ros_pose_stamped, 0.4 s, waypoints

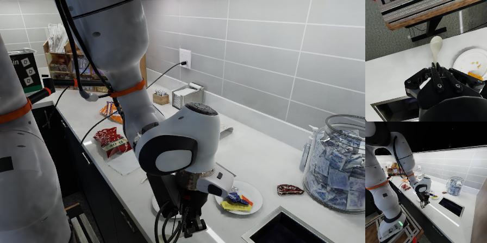R 303 -68 47, -9 2 -100, 23 97 0, 11. Camera 57 -417 574, 50 75 -44, 83 -55 0
pose: {position: {x: 0.3031, y: -0.0683, z: 0.0472}, orientation: {x: -0.115, y: -0.992, z: -0.005, w: 0.046}}
gripper: {position: 0.0108}

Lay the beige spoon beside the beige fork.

pose: {position: {x: 0.3276, y: 0.1065, z: 0.0725}, orientation: {x: -0.036, y: -0.998, z: -0.001, w: 0.044}}
gripper: {position: 0.0001}
